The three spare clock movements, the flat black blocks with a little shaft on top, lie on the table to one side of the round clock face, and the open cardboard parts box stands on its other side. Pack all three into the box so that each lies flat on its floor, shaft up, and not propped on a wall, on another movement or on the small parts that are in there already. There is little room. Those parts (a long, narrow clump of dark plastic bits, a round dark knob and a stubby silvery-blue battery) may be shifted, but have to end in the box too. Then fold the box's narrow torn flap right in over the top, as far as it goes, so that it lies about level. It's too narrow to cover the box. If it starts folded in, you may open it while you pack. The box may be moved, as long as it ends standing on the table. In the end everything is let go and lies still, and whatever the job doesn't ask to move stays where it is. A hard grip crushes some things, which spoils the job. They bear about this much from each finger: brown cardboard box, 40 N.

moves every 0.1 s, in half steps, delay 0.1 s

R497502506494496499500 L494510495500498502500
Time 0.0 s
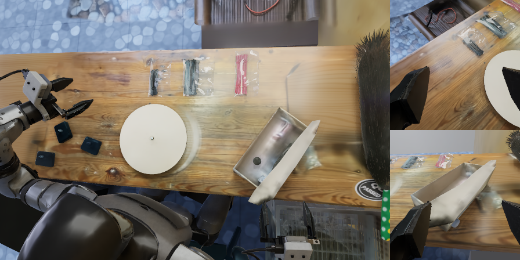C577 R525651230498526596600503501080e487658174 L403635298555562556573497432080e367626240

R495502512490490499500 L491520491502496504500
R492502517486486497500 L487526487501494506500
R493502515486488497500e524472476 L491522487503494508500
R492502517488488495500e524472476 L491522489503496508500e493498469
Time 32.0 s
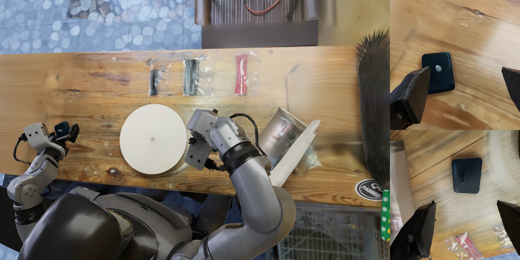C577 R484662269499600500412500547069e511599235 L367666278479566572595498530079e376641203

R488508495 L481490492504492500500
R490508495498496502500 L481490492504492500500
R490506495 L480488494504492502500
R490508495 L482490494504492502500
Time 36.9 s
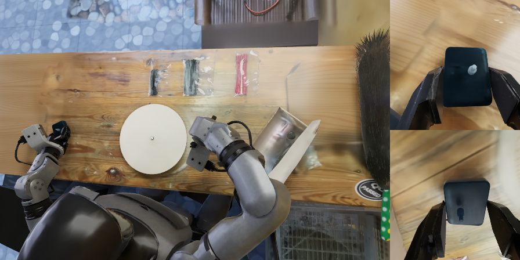C577 R482673268499600500412499547045e510605238 L357674279470565570592499540047e378646205

R494460499e507492491 L500476498
R494468499e507496493 L498480498
R498468498500506502490 L498478500
R505468494500510502490 L498476500
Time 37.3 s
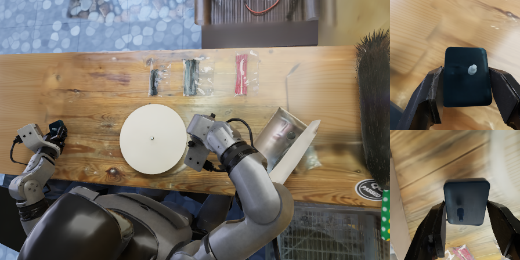C577 R482668268499600500412499547045e511603236 L357670278470565570592499540047e377644205

R508462497500516502490 L498474500
R506462497500516502490 L498472498
R502470496500512502490 L498478498
R509474495502520502490 L498480498
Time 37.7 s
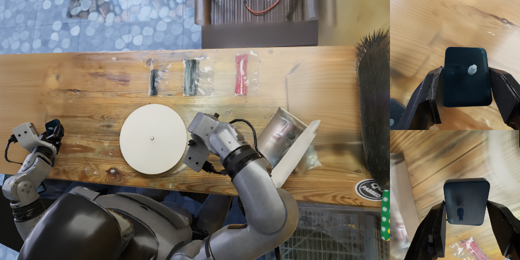C577 R484663267499600499416500554045e512600234 L357666279470565570592499540047e375642205

R515476493502530502490 L498480500
R517480494500528500490 L496480500
R517484492500532500490 L496486498
R523486490500538500490 L494494497
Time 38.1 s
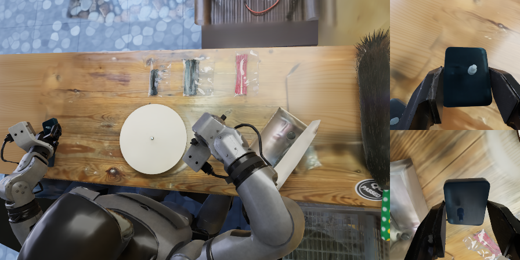C577 R487660266499600500426499567045e514599231 L358663279471565570592499539047e374640205

R519488492500530500490 L496496498
R519492492500530502490 L496498498
R521490490500536502490 L496498498
R517490494500528500490 L496498498
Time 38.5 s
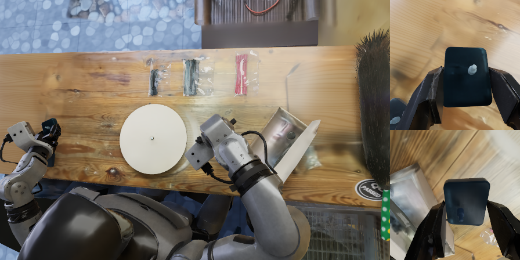C577 R491659265499600500441499580045e515597227 L357663279470565570592499540047e374639205

R517492494500530500490 L496498498
R523492492500536500490
R517492492500528502490
R519492492500530502490
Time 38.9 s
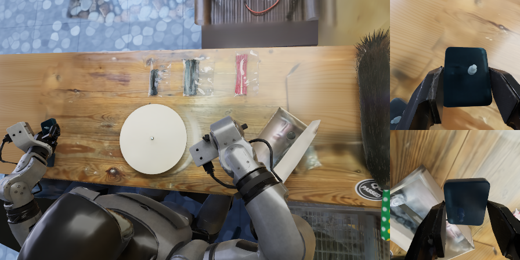C577 R495658264499600500458500591045e516597224 L357663278470565570592499540047e374639205

R521492490500534500490
R517494494500528500490
R519494494500530500490
R523492492502536500490
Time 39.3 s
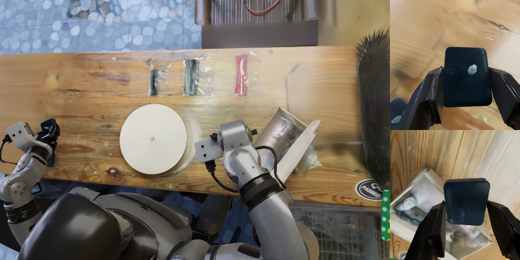C577 R499657263500600499475501597045e517596222 L357663278470565570592499540047e374639205

R519492494502528500490
R519494494500530502490
R521492492500534502490
R518492496502530500490
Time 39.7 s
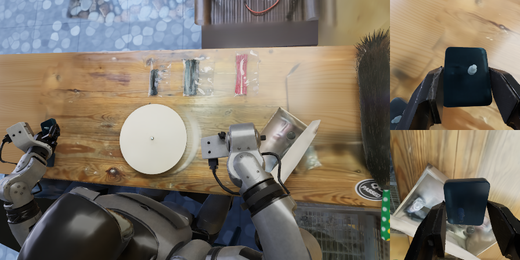C577 R502657261500600499494501600045e518596220 L357663278470565570592499540047e374639205

R518492496502528500490
R519494494500528500490
R519492494502530500490
R518492496502528500490
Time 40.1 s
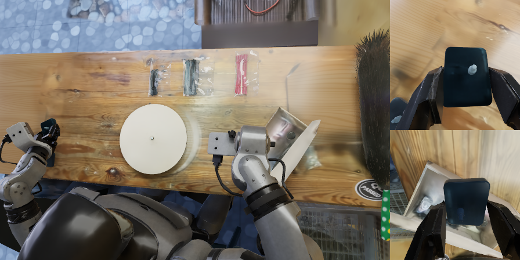C577 R506656260500600499512501599045e519596218 L357663278470565570592499540047e374639205

R516492495502528500490e507508491
R514494495500526500490
R514492499502522500490
R514490501504518500490
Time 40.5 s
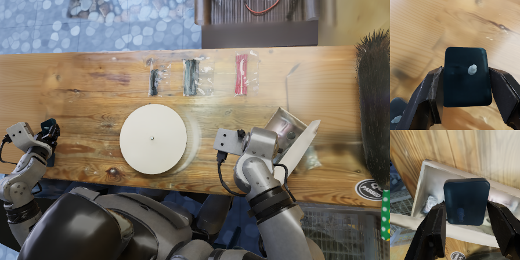C577 R509656259500600499528501596045e519597217 L357663278470565570592499540047e374639205

R512492499502518500490
R510494499502518502490
R510494501502516500490
R510494501502516500490
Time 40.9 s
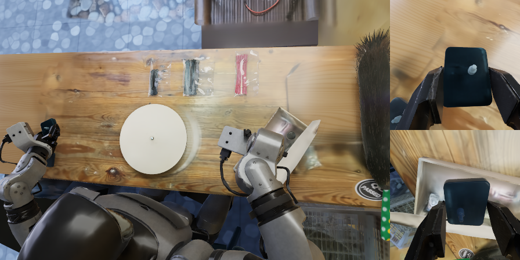C577 R511655258500600499538501592045e520597216 L357663278470565570592499540047e374639205

R510494501502516500490
R510492501504516502490
R510492501504516502490
R510492501504514500490
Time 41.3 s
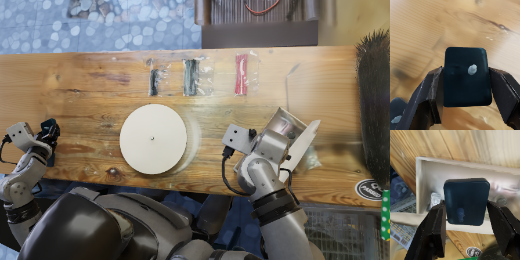C577 R513655257500600498547501589045e520597216 L357663278470565570592499540047e374639205

R510494501502514500490
R510492501502516500490
R510492501502516500490
R508494503504512500490
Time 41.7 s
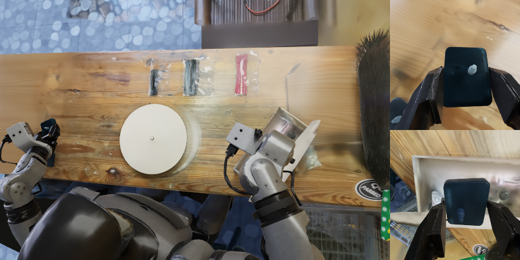C577 R515655256500600498554502584045e520597215 L357663278470565570592499540047e374639205

R506494505504506500490
R502494504
R500494504
R500494504
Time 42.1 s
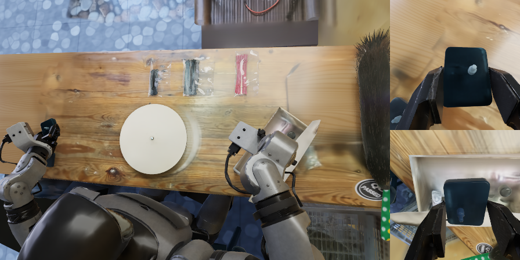C577 R516655256500600499557501582045e520597215 L357663278470565570592499540047e374639205

R500494504
R500494504
R500496504
hold
hold
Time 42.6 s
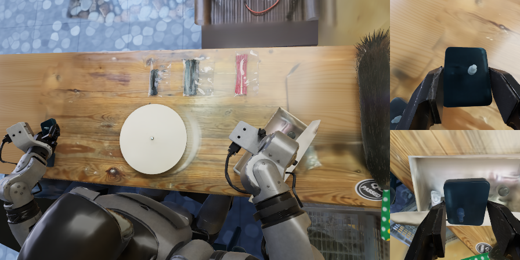C577 R516654257500600500558500582045e520597215 L357663278470565570592499540047e374639205

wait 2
R498510500 L512500501500504500490
R496520500 L526502504500510498490
R492528497 L536502505500514498490
R490532495 L538504505500516498490
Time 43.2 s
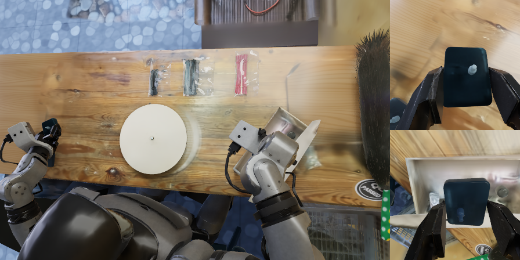C577 R516655257500600501558499581045e520597215 L359663279471564571592499538047e374640205

R490532495 L540506506500516498490
R493528493 L539506508502516498490
R493522493 L539504510502514498490
R495520493 L537504511502514498490
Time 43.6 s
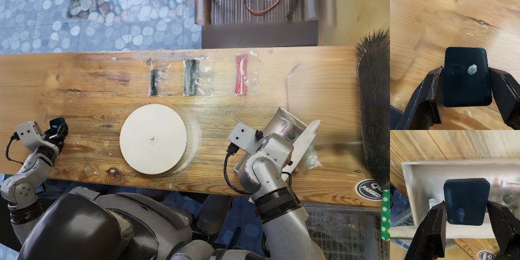C577 R515660257500600501558499581045e521599216 L365663280478564574595498530047e375640205

R495520493 L537504513502514498490
R493520493 L539504514504516498490
R493520493 L539504514502516498490
R493520493 L537504513502514498490
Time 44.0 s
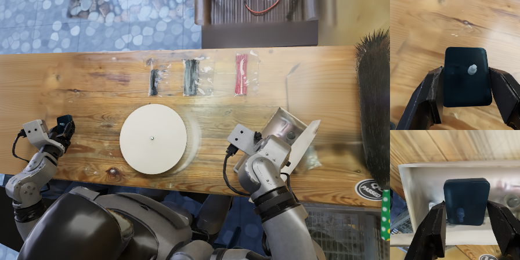C577 R514663256500600501558499581045e521600217 L370663282485563576597496522047e375642206

R495518493 L529504511502512498490
R495516493 L531502511502512496490
R495516491 L531502513502512498490
R495518491 L537502513502512496490
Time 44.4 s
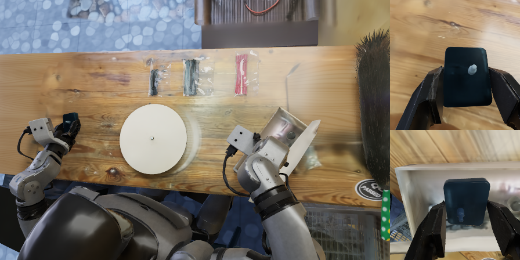C577 R514665256500600501558499581045e521601217 L375664283490562578599495516047e375643207

R495518491 L539502516504512496490
R495518491 L539500516504514496490
R493518491 L539500516504514496490
R493518491 L537500515504514498490
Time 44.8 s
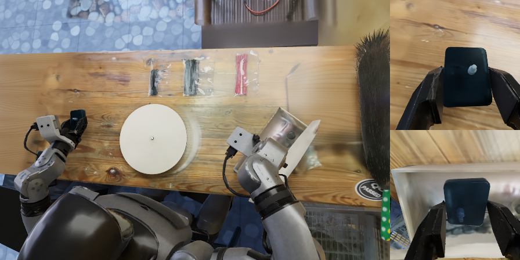C577 R514667256500600501558499581045e521602217 L381664286497561579599493509047e375644209

R493518491 L535500515504512498490
R495516491 L535498515504512498490
R495514493 L537498515504512496490
R495514493 L539498516504514496490
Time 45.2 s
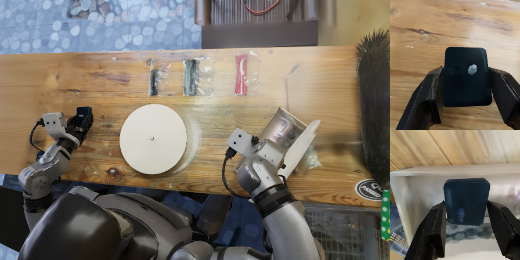C577 R514669255500600501558499581045e522603218 L386664288503559581600492502047e374646212

R495516491 L539498516504514496490
R495516491 L539498514504514496490
R493514491 L539498514504514496490
R493514491 L539498514504514496490
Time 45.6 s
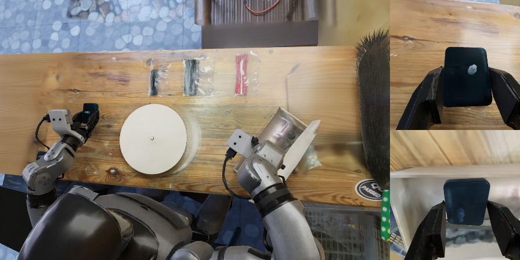C577 R514671255501600501558499581045e522604218 L391664290510557581599490495047e374647214

R493514491 L537498513504512496490
R493514491 L537498513504512496490
R493512491 L537496513504514496490
R493512489 L539496512504514498490
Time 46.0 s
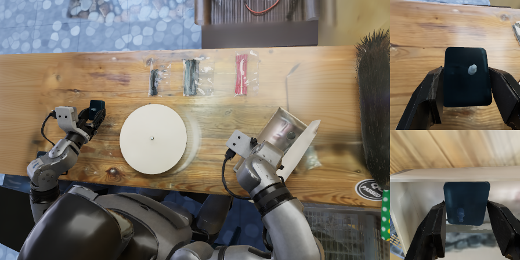C577 R513673255501600501558499581045e522604218 L396664292516556582599488489047e374648217

R493512489 L541496512504514496490
R491512489 L541496512504514496490
R493510489 L541496512504514496490
R491512489 L539496512504514496490
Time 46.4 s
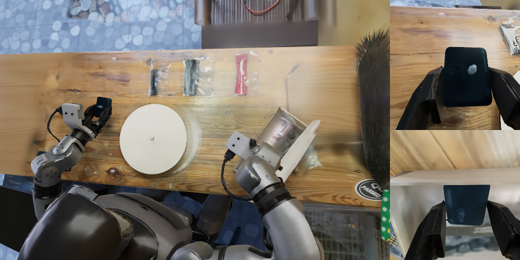C577 R513674254501600501558499581045e522605218 L402663294523554581597487481047e374649221

R493510489 L533496509504512498490
R493508489 L533496507504512498490
R491506489 L537494507504514496490
R491506487 L543492508504516496490
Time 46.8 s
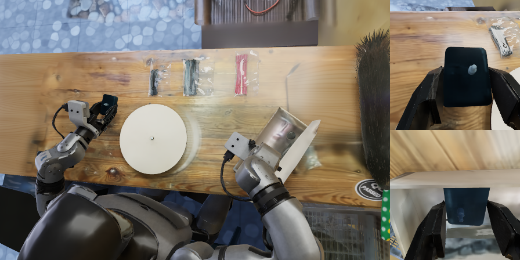C577 R512675254501600501558498581045e522605218 L407663296528552580596487475047e374650224

R491506485 L543494508504516496490
R491506485 L541496508504516496490
R491506485 L541494508504516496490e498498522
R493506485 L541494508504516496490e498496524
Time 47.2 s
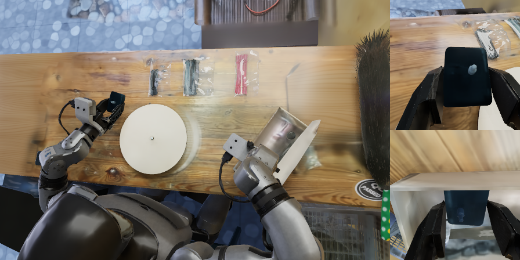C577 R511675253501600501558498582045e522605218 L413662297536550579593486467047e374651227

R495506488 L532494505502510498490
R495506489e504512496 L532494505502510496490
R495508489 L536492503504514496490
R497506492 L542492502504516496490
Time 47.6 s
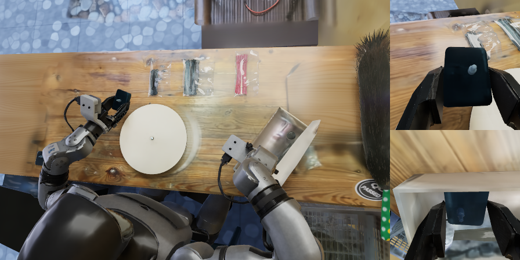C577 R510675252500600501558499581045e523606218 L418662298541549577591485461047e374650230

R498504496 L542494502504516498490
R499506492 L542494502504516498490
R499508492 L542494502504516498490
R497508492 L538492501504516498490
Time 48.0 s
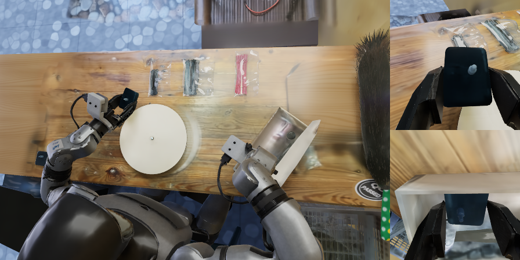C577 R510676252500600501558499581045e523607218 L424661298548548574587485453047e375651234

R497506492 L538492500502516498490
R497504492 L540494498502516498490
R497504492 L545494496502518498490
R497504492 L543494496502518498490
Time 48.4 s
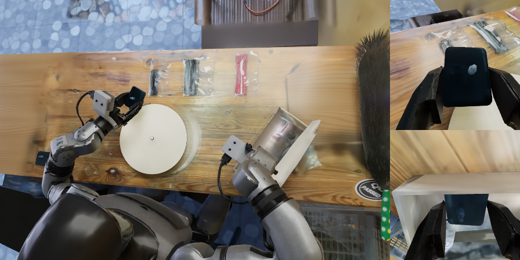C577 R510676252501600501558499581045e523607218 L429661298554547570583485446047e375651238

R499504492 L543494496504518498490
R499504494 L543494496504518498490
R500502496 L532496497504514500490
R500502498498500500514 L533496495502514500490
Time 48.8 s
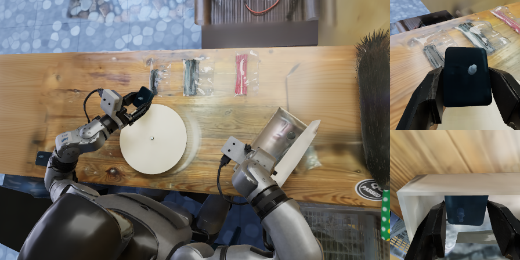C577 R510676251500600501558499582045e523607218 L435660298561545565578485439047e377651241

R500502498498500500507 L535494493502516500490
L541494492504520500490
L541496490502520502490
L541496490504518502490
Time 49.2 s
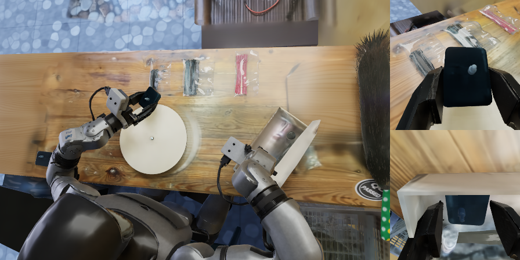C577 R510676251500600500558500582052e523607218 L441660297566545560572485432047e378651245

L541496488502518502490
L539498488502518502490
L537498485502520502490
L538498483502520502490
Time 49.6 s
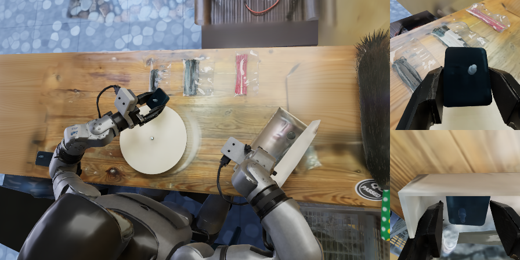C577 R510677251500600500557500582052e523607218 L447660295571546554565486426047e380651249

L537498485504520502490
L539498486504520502490
L535498487504518502490
R500496500 L536498485504518502490
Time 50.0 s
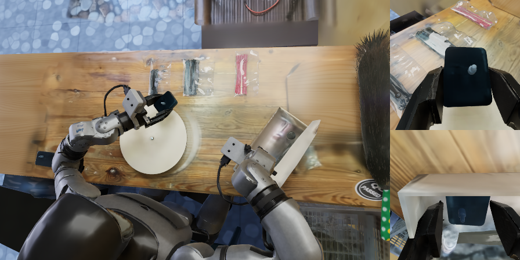C577 R510677251500600500557500582052e523607218 L452660293576546546557487419047e382651253

R500494500 L536498483504518504490
R500490500 L536498481504518504490
R500488502 L536500479502518504490
R502486502 L536502481502518504490
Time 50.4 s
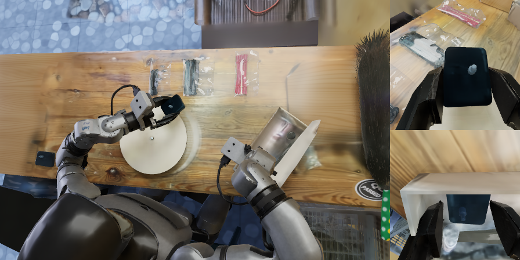C577 R510676250500600499558501582052e523607218 L457661291579548539550489414047e385651256

R500488502 L534500483504518502490
R500486502 L532502483504518504490
R500484502 L532502481504518504490
R500480502 L534500479504518504490
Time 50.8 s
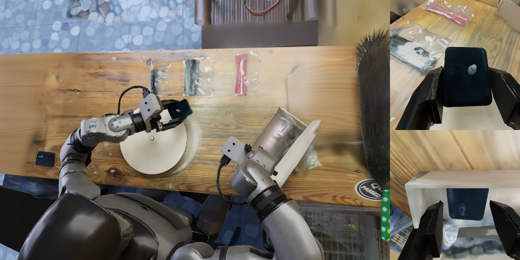C577 R510674250500600499558501582052e523606217 L462662288581550532542490410047e388651259

R500480502 L532502479504518504490
R500482502 L532502479504518504490
R500484502 L530502481506518505490
R500482504 L530502481506518505490
